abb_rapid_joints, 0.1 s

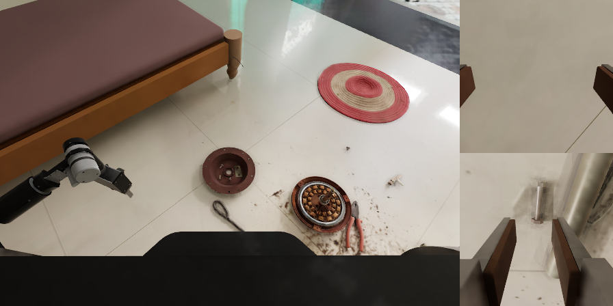R joints 78 -62 -43 -91 29 102 98, 249 -774 62, 0 0 -100, -67 74 0, 22. L joints -101 -64 137 -116 -27 102 -31, 463 411 101, -1 0 -100, -39 -92 0, 73. Torso joints 15. Base. Camera 136 1 878, 54 0 -84, 0 -100 0
T_ROB_R: MoveAbsJ [78.4,-61.5,-43.5,-91.1,28.5,102.3,97.7], vmax, fine, tool0;
T_ROB_R: g_MoveTo 21.8;
T_ROB_L: MoveAbsJ [-100.9,-63.8,137.4,-115.9,-26.6,102.5,-31.0], vmax, fine, tool0;
T_ROB_L: g_MoveTo 73.2;
Set_torso [15.2];
Set_base [0.0,0.0,0.0];

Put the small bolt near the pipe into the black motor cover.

T_ROB_R: MoveAbsJ [78.5,-61.8,-43.6,-90.5,28.2,101.6,97.6], vmax, fine, tool0;
T_ROB_R: g_MoveTo 21.3;
T_ROB_L: g_MoveTo 73.7;
Set_base [-0.2,-0.2,0.0];
